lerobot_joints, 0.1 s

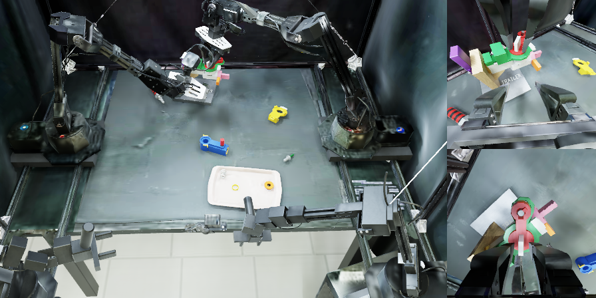R joints -33 36 -35 7 85 110, 261 7 156, -6 11 -99, -79 -62 -2, 19. L joints 9 14 34 98 37 -128, 198 41 99, 69 -49 -53, -58 -81 0, 59. Camera -883 -16 1017, 65 -2 -76, -2 -100 0
{"right_j1.pos": -32.6, "right_j2.pos": 35.7, "right_j3.pos": -34.8, "right_j4.pos": 6.7, "right_j5.pos": 84.6, "right_j6.pos": 109.9, "right_grip.pos": 32, "left_j1.pos": 9.2, "left_j2.pos": 14.4, "left_j3.pos": 33.6, "left_j4.pos": 98.2, "left_j5.pos": 37.4, "left_j6.pos": -128.2, "left_grip.pos": 98}

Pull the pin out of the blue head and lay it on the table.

{"right_j1.pos": -32.8, "right_j2.pos": 35.8, "right_j3.pos": -35.2, "right_j4.pos": 6.6, "right_j5.pos": 85.3, "right_j6.pos": 109.9, "right_grip.pos": 33, "left_j1.pos": 9.2, "left_j2.pos": 14.4, "left_j3.pos": 33.6, "left_j4.pos": 98.2, "left_j5.pos": 37.4, "left_j6.pos": -128.2, "left_grip.pos": 100}
